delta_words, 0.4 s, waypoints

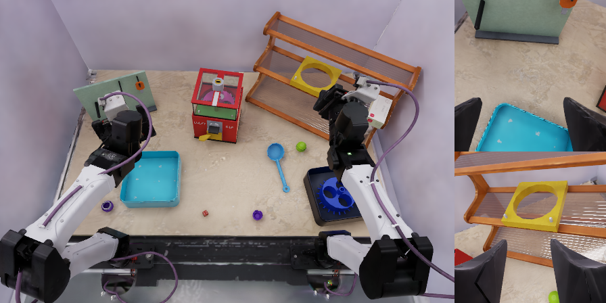R 311 662 551, 18 8 98, 93 30 -20, 49. L -281 748 489, -35 42 84, 91 -7 41, 90. Camera 963, 2 88 48, 100 -2 0

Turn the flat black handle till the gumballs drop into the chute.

R left 130 down 57 near 14 tipaway 11 cw 2 tipleft 32 close 4
